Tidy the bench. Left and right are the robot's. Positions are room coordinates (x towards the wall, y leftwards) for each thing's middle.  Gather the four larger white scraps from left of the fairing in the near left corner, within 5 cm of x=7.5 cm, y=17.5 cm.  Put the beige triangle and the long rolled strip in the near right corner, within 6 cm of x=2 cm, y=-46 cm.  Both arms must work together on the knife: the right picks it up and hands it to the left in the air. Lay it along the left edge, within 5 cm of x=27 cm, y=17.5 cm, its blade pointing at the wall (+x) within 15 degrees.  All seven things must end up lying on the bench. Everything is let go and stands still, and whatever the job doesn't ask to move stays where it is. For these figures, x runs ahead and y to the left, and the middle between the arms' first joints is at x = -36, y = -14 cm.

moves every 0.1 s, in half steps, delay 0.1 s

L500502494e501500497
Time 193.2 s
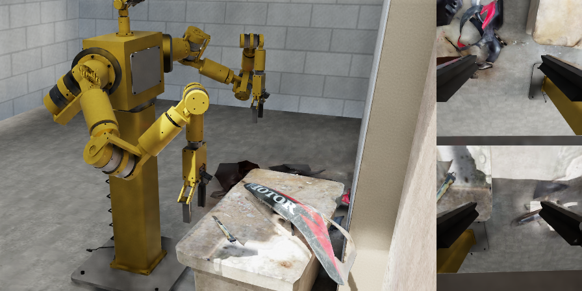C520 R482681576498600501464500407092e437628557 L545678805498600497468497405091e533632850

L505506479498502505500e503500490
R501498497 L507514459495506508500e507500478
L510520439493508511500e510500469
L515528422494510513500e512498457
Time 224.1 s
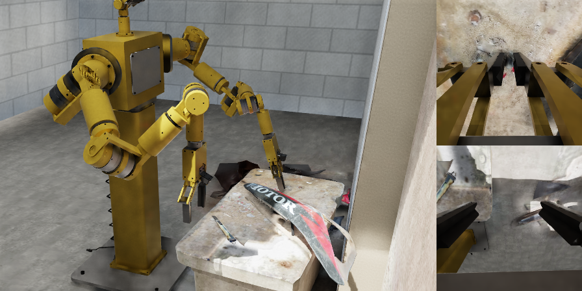C520 R482681576498600501464500407092e437628557 L566722716526596492474499403014e525634789

L500500500500500500506
L499486498
L498476501
L497472499
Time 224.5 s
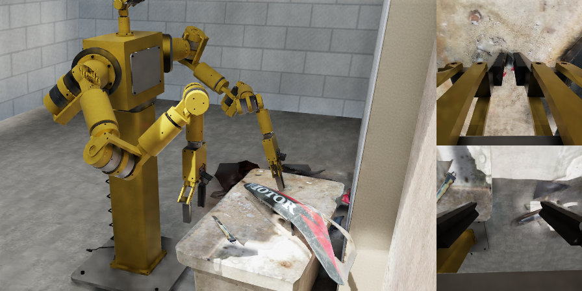C520 R482681576498600501464500407092e437628557 L566721716526596493474500403014e526634789

L498470501
L497470499
L499482498
L500494500
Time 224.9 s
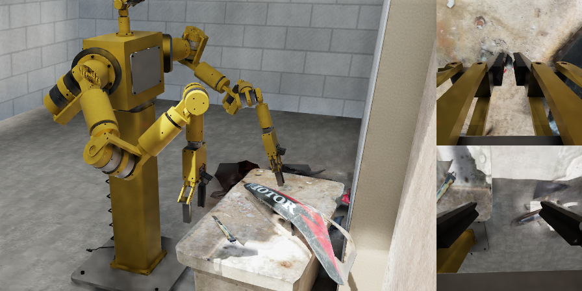C520 R482681576498600501464500407092e437628557 L565716716526596492474500403014e527632789

hold
hold
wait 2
L499500504e501500502
L498504518e506506517
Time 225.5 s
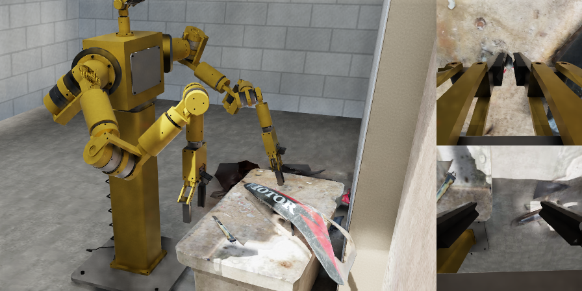C520 R482681576498600501464500407092e437628557 L565715716526596492474499403014e527632790

L495508538500496500500e512512538
L490512561500494500500e517518558
L487512577500494500500e518520574
L483512589e517520583
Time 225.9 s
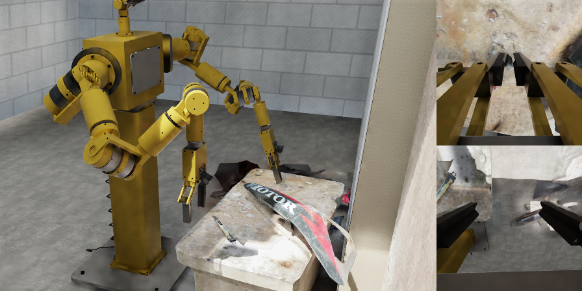C520 R482681576498600501464500407092e437628557 L563716725526596492477498403014e530634798

L479510595501496502500e515518588
L476508598501494502500e510514588
L474504592502494499500e506510583
L474502582e504506571
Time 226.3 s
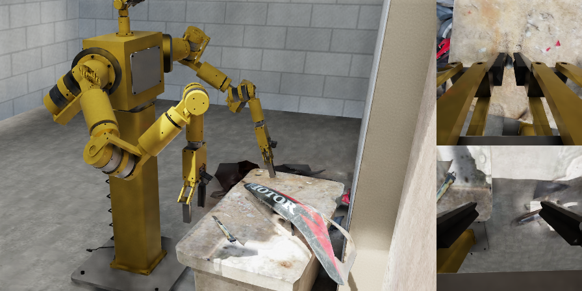C520 R482681576498600501464500407092e437628557 L558717743526596493481498402014e532637815

L478500563502498499500e501504557
L490502542e500502536
L495502517e499500515
L499500504
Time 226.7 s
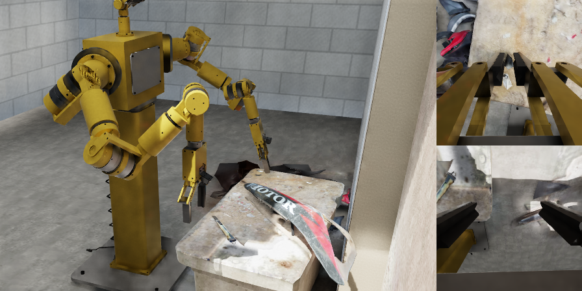C520 R482681576498600501464500407092e437628557 L555717754527596494482499402014e533638824

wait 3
L500504500
L500508500
L501510502
L503508501
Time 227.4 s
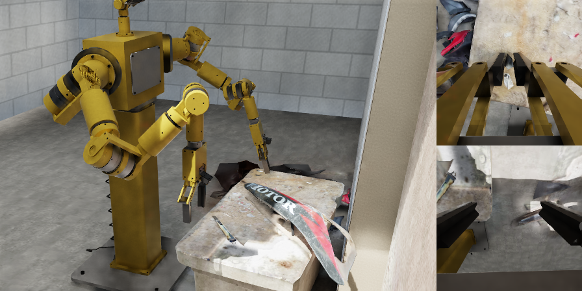C520 R482681576498600501464500407092e437628557 L555718754527596495482500402014e533638825

L502506499
L500506500
L500506500
L501506502
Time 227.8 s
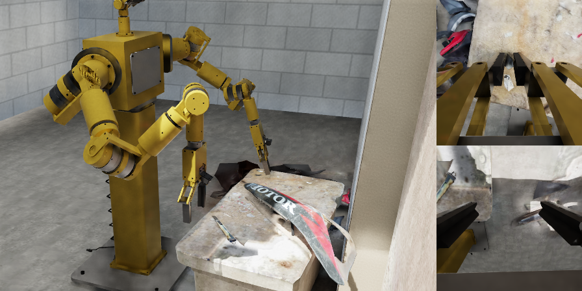C520 R482681576498600501464500407092e437628557 L555719754527596495483500402014e532639825

L500506500
L500506500
L500504500
L500504500
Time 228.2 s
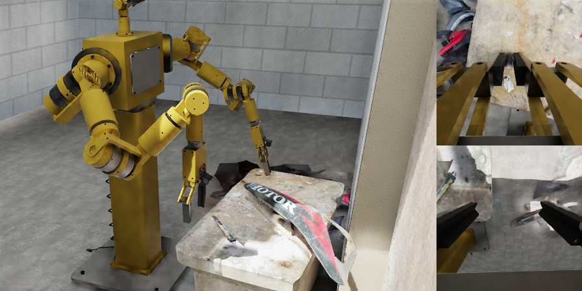C520 R482681576498600501464500407092e437628557 L555720754527596495483500401014e532639825

L501506502
L501506502
L500506500
L500504500
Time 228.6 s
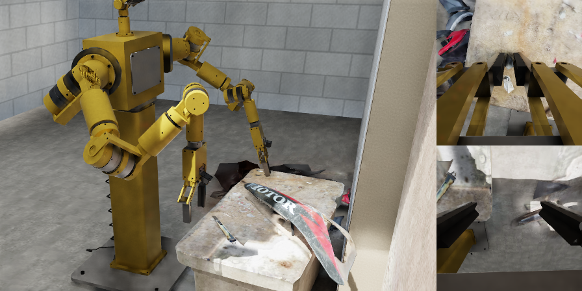C520 R482681576498600501464500407092e437628557 L555721754527596495483500401014e532639825

L500504500
hold
hold
hold
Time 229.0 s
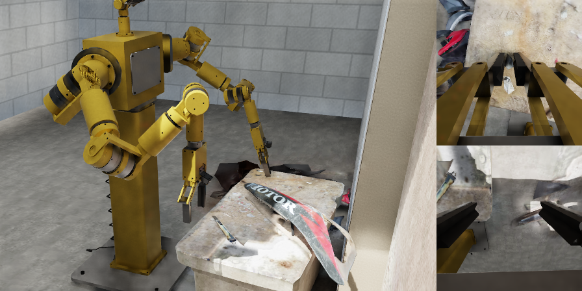C520 R482681576498600501464500407092e437628557 L555722754527596495483500401014e532640825

hold
L500500500500498500532
L500500500500498500532
L500498500500500500524
L500498500500500500506
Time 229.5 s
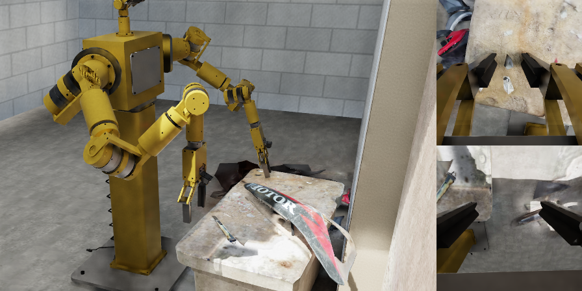C520 R482681576498600501464500407092e437628557 L555722754527596495483500401042e532640825

L498486501
L496474501
L497470499
L497470499
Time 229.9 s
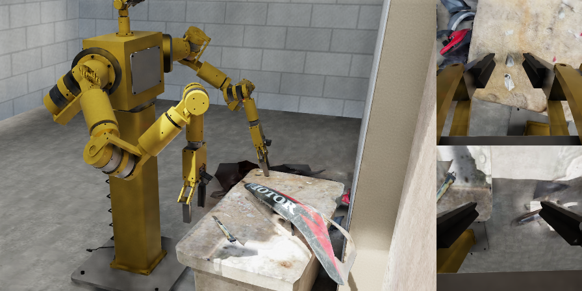C520 R482681576498600501464500407092e437628557 L555719755527596495483500401045e532639825

L497472499
L499484498
L501494497
hold
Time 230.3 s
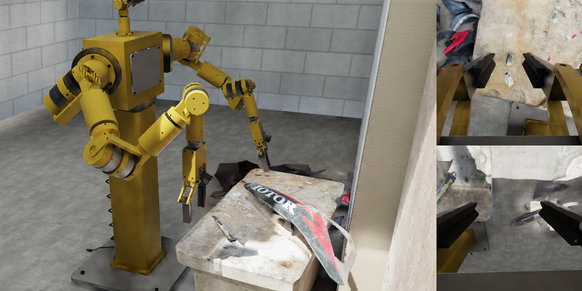C520 R482681576498600501464500407092e437628557 L554715755527596495483500401045e533638824

hold
L505500496e501500496
L517502488e502498487
L534502475e503496478
L549502465e502494470
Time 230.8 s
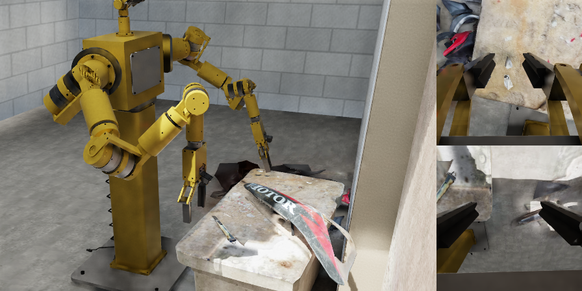C520 R482681576498600501464500407092e437628557 L557716753527596496483500401045e533637823

L561502457e501492461
L570502453497498499500e501490457
L579502453e501488455
L582500458499500496500e501486451
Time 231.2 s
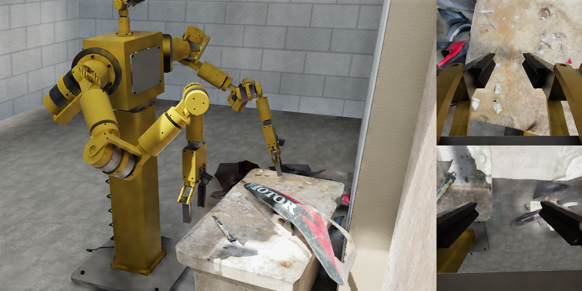C520 R482681576498600501464500407092e437628557 L570717745527596495483500401045e534636815

L582498462e499484449
L576500468e499482449
L569498473e497482450
L563498481e494484455
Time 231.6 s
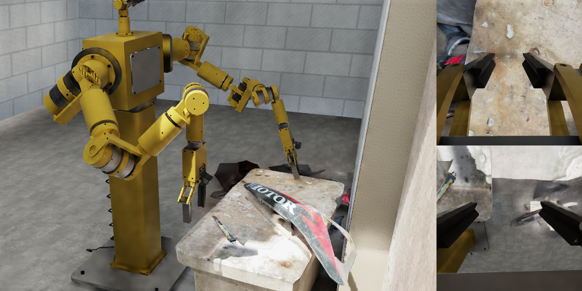C520 R482681576498600501464500407092e437628557 L587717738529596495483500402045e533632805

L554498485499500498500e495484462
L541500490e495486470
L530500494e496490478
L516500496e497494486
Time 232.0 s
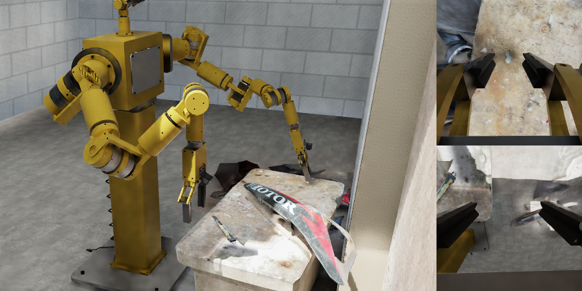C520 R482681576498600501464500407092e437628557 L598717736529595494483500402045e533630798

L506498498e498498494
hold
hold
hold
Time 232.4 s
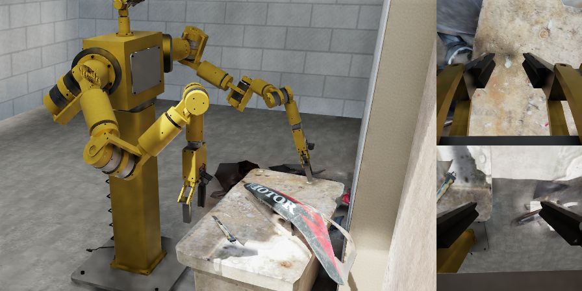C520 R482681576498600501464500407092e437628557 L599717735529595494483499402045e532629796

hold
L500504500500500500484
L500508500500500500484
L501510502500500500489
L503510501
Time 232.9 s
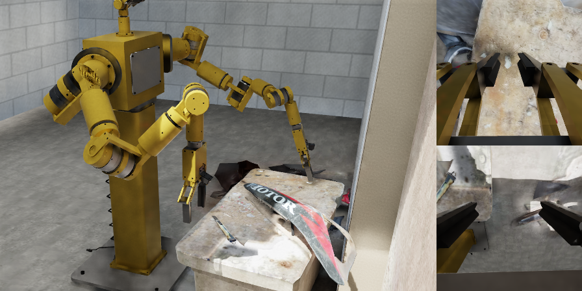C520 R482681576498600501464500407092e437628557 L599718735530595494483499401029e532629796

L501510502
L500508500
L500508500
L500506500
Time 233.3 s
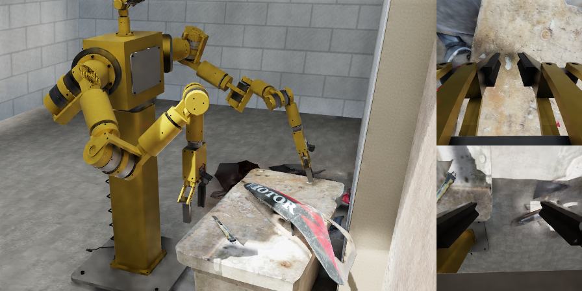C520 R482681576498600501464500407092e437628557 L600719735530595494483499401028e532630796

L499506503
L501506502
L500506500
L500506500
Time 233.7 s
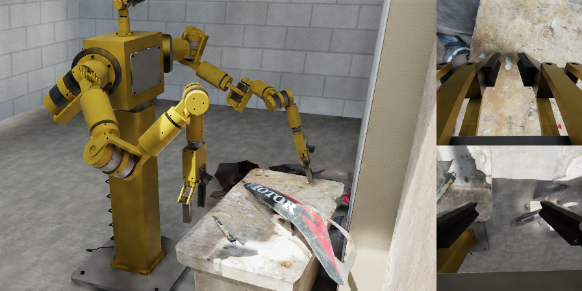C520 R482681576498600501464500407092e437628557 L600720735530595494483499401028e531630795

L500506500
L501506502
L500504500
L498504501
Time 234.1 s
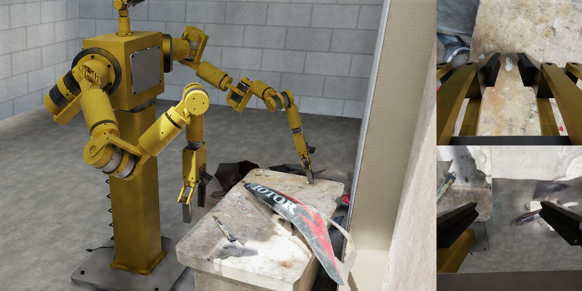C520 R482681576498600501464500407092e437628557 L600721735530595494483499401028e531630795

L498506501
L501506502502500499500
hold
hold
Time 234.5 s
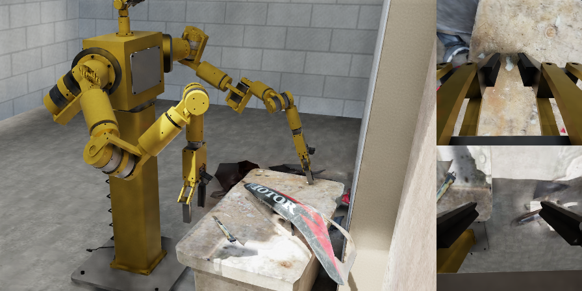C520 R482681576498600501464500407092e437628557 L600722735530595495483500401028e531630795

hold
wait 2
L500500500500500500495
L500500500500500500495
L500500500500500500492
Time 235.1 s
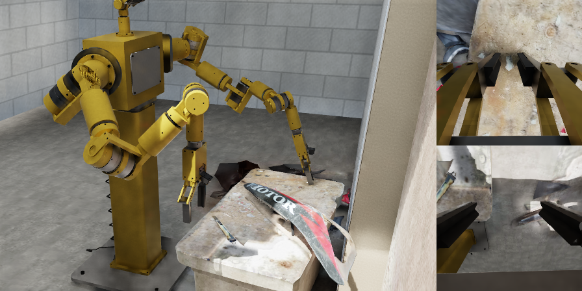C520 R482681576498600501464500407092e437628557 L600722735530595495483500401026e531630794

L500500500500500500492
L500500500500500500492
L500500500500500500492
L500502500500500500493
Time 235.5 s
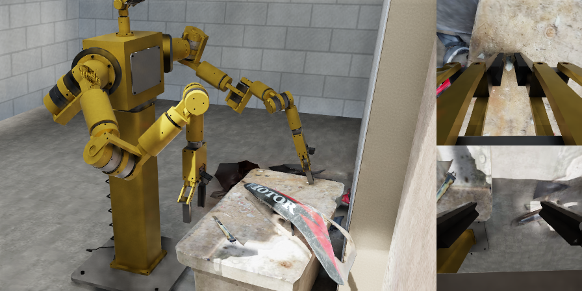C520 R482681576498600501464500407092e437628557 L600722735530595495483500401016e531630794

L500500500500500500494
L498498501500500500495
L498498501500500500495
L498500501500500500495
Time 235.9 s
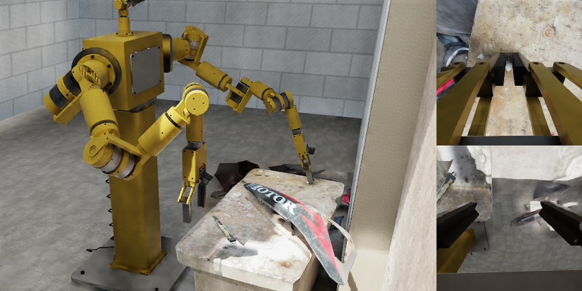C520 R482681576498600501464500407092e437628557 L600722735530595494482500402011e531630795

L500502500500498500506
L498488501
L496476501
L496472499
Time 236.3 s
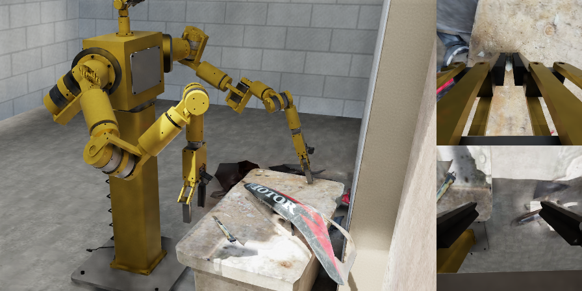C520 R482681576498600501464500407092e437628557 L599721735530595495483500401011e531630795

L498470501
L498470501
L500482500
L502494499
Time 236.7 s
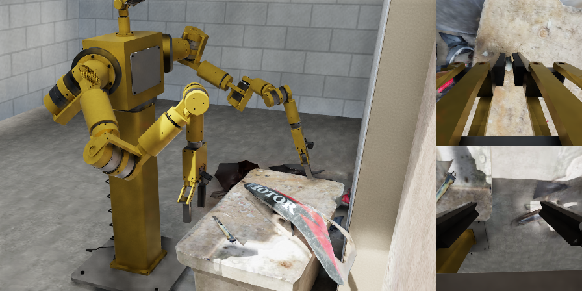C520 R482681576498600501464500407092e437628557 L598716735530595495483500402011e532629796

hold
hold
L496500501e501502504
L489500504e502506512
L483502511500496500500e504510524
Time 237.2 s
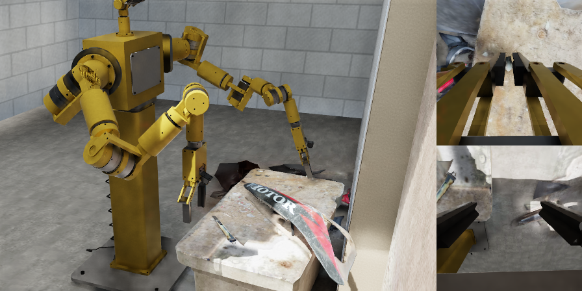C520 R482681576498600501464500407092e437628557 L598715735530595494483499401011e533629798

L473504518500494500500e504514535
L461504527499494498500e506518545
L451506535499494498500e505522556
L443510544500492500500e504520558
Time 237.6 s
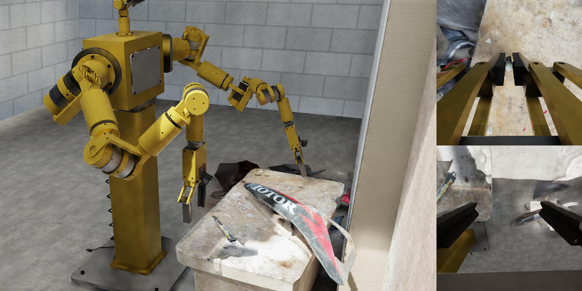C520 R482681576498600501464500407092e437628557 L591715739531595495488499401011e534632804

L437510548500492500500e502518559
L430508555502494499500e501518561
L426508561503494501500e498516560
L426508561501494502500e498512560
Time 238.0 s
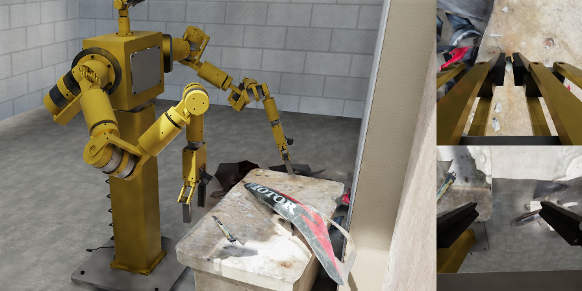C520 R482681576498600501464500407092e437628557 L577716748531595497494499400011e534635816

L430506559501494502500e497510556
L436504557503494501500e496508548
L446502549e496506542
L459502538500498500500e497504533
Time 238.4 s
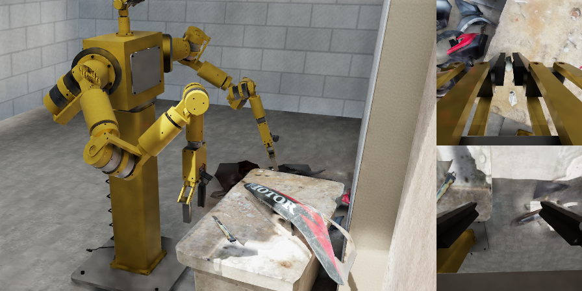C520 R482681576498600501464500407092e437628557 L563716759530595499499499400011e533637826

L477502523e497502520
L491502510e498500507
hold
hold
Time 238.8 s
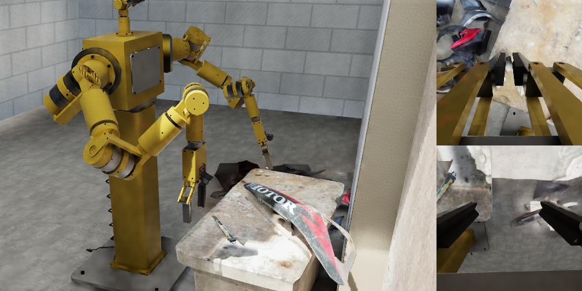C520 R482681576498600501464500407092e437628557 L558717763530595499500499400011e533638830

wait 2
L501504502
L500508500
L500510500
L500508500
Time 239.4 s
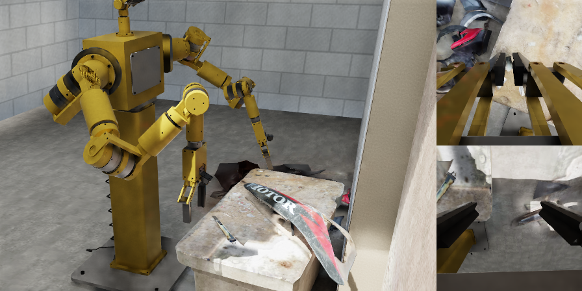C520 R482681576498600501464500407092e437628557 L558718764530595499500499400011e533638830

L500508500
L500506500
L500506500
L502506499
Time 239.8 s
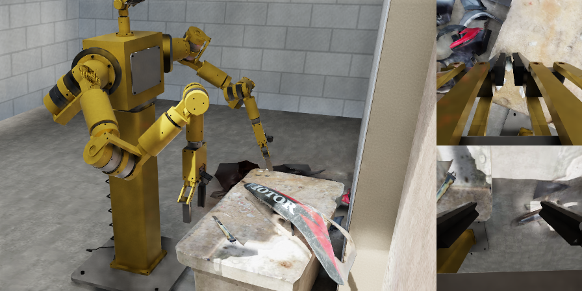C520 R482681576498600501464500407092e437628557 L559719764530595499500499400011e532638831

L500506500
L500504500e492512495
L500504500e492512495
L497508497
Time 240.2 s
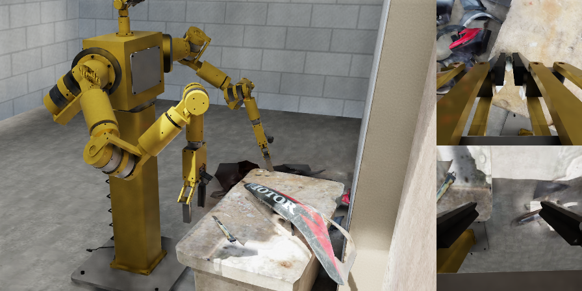C520 R482681576498600501464500407092e437628557 L559720764531595499500499400011e532639831

L499506498
L500506500
L500504500502500499500
L498506501
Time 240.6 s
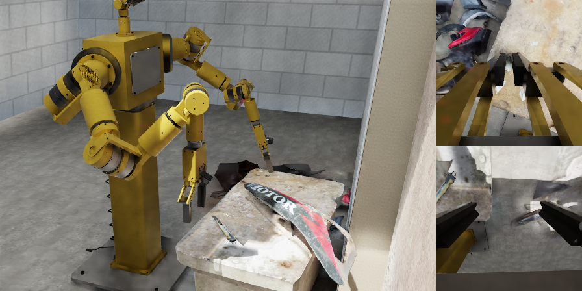C520 R482681576498600501464500407092e437628557 L559721764530595499500499400011e531640830

L499504498
hold
hold
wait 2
L500500500500498500536
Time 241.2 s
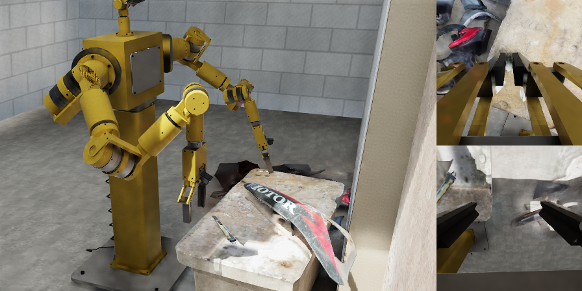C520 R482681576498600501464500407092e437628557 L559722764531595500500500400011e531640830

L500500500500498500536
L500500500500500500526
L500498500500500500508
L498486501
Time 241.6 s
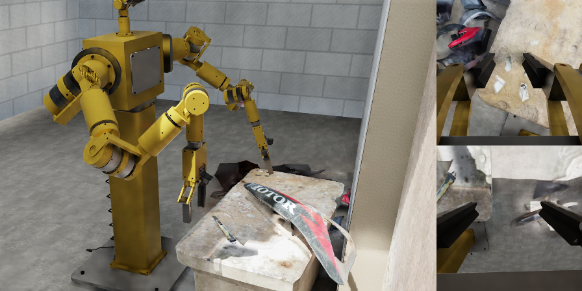C520 R482681576498600501464500407092e437628557 L559722764531595500500500400045e531640830

L496476499
L497470497
L497470497
L497470497
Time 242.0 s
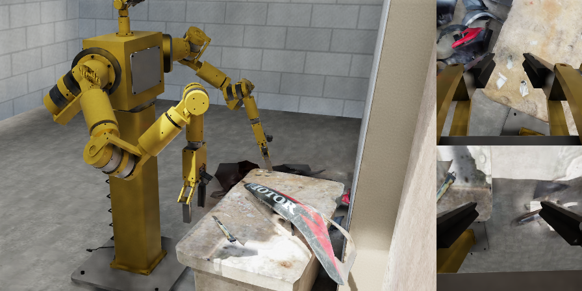C520 R482681576498600501464500407092e437628557 L558718764531595501501501400045e532639829

L497470497
L497468497
L497472497e499504492
L499484496e496508495
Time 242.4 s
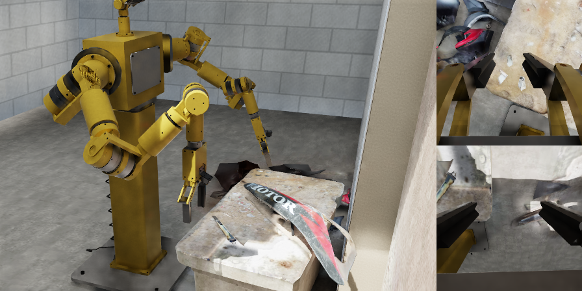C520 R482681576498600501464500407092e437628557 L557711764531595501501500400045e533638828

L497498497
hold
hold
hold
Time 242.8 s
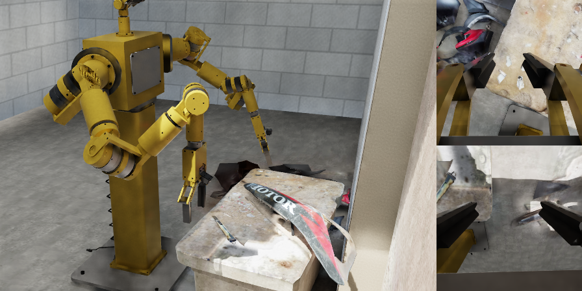C520 R482681576498600501464500407092e437628557 L557710764531595500501500400045e532639827

hold
R501500502e501500502
R505504507500494500500e504502505
R507510512502486499500e505504509
R509514520503480501500e509508512
R512518528503476501500e512508517
R517520536504470501500e514510521
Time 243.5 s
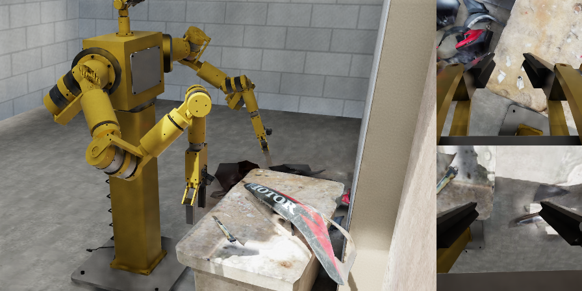C520 R484683578498600501475501403092e438630559 L557710764531595500501500400045e532639827

R519524540504464501500e514512522
R520528544504460501500e516514526
R520530548504456501500e517514530
R520532555504452501500e519514534
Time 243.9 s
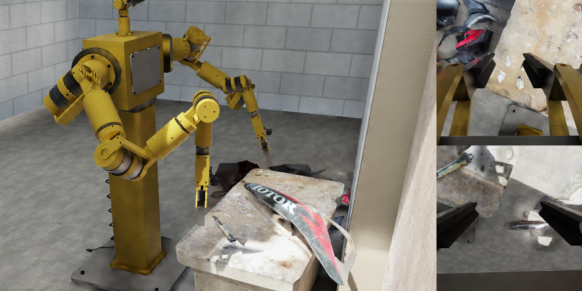C520 R488688586497600504503504400092e441632563 L557710764531595500501500400045e532639827

R521534558504448501500e519514536
R522534562504446499500e520514537
R521534565504444499500e521516539
R519534565504442499500e519514542
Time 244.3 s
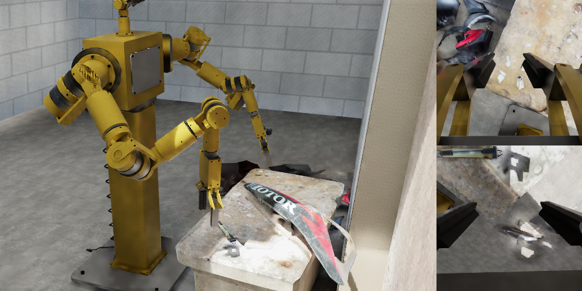C520 R492695598496600505542506409092e444635570 L557710764531595500501500400045e532639827

R518534568504440499500e519514542
R516532569501440497500e517512543
R516532569501440497500e517510543
R516530567503440497500e516510543
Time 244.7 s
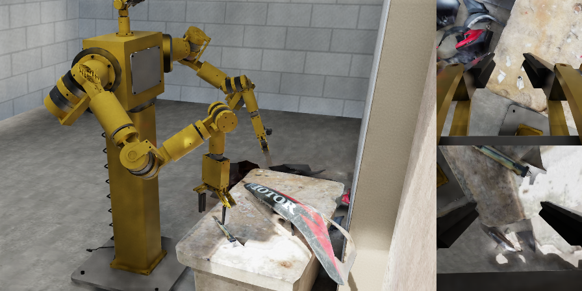C520 R496703611495600504577506437092e448638579 L557710764531595500501500400045e532639827

R513528565501442497500e516510543
R512528564501442497500e516508543
R512524564501444496500e512506540
R510522558499448496500e512504538
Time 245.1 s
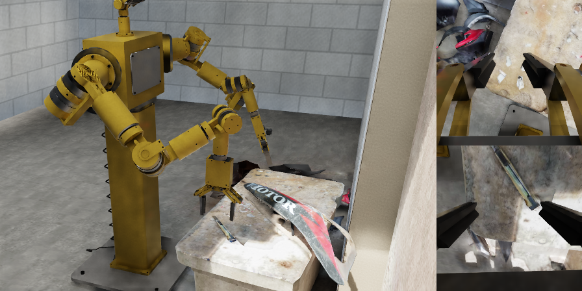C520 R499709624496600503597505476092e451640587 L557710764531595500501500400045e532639827

R509520554499450496500e511504536
R508516550499454496500e510502535
R506514547499460498500e509502531
R506512540499464498500e508502527
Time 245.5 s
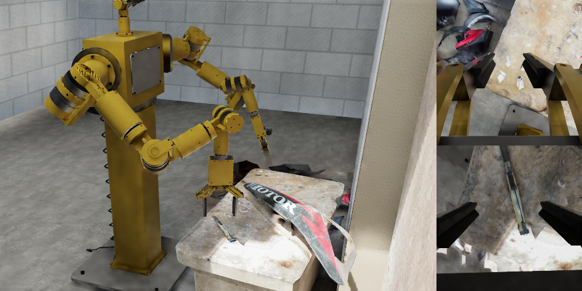C520 R501713634498600501599502512092e453640594 L557710764531595500501500400045e532639827

R506510534499470498500e506502521
R503508526499476498500e504502518
R502506518499484498500e502502512
R502504512499490498500e500500506
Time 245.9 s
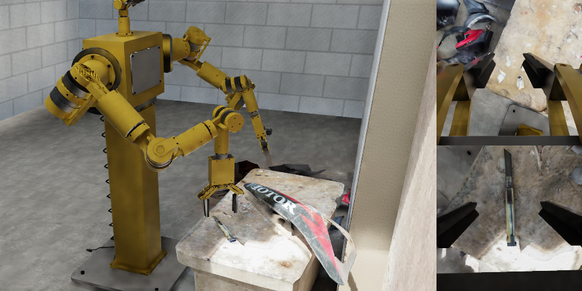C520 R502715640499600501595501532092e454641598 L557710764531595500501500400045e532639827

R500500506e501500502
hold
hold
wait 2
R500506500500500500460
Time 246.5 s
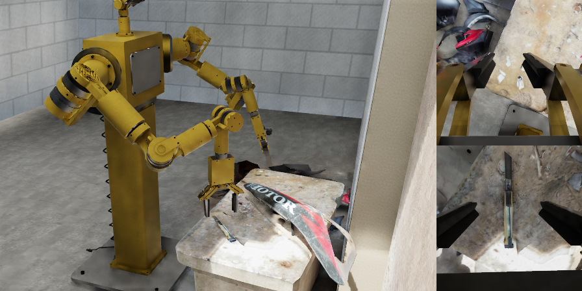C520 R502715641500600500594500535092e454641599 L557710764531595500501500400045e532639827

R500512500500500500460
R498514501500500500460
R497514499500500500471
R497512499500500500488
